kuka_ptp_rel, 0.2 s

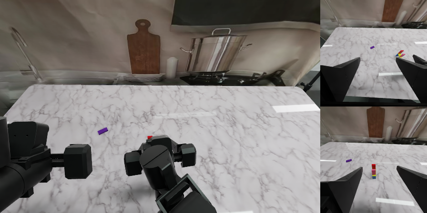R joints 37 93 59 6 25 13, 417 0 177, 89 15 -43, 16 -99 -1, 82. L joints -1 70 74 -45 -1 -1, 352 222 273, 75 1 -66, 2 -100 1, 85. Camera 165 -6 621, 68 -1 -73, -1 -100 0

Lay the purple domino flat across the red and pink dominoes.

R: PTP_REL {A1 0.48, A2 -8.17, A3 -1.84, A4 -6.13, A5 -0.26, A6 0.01}
R: GRIP(86.0)
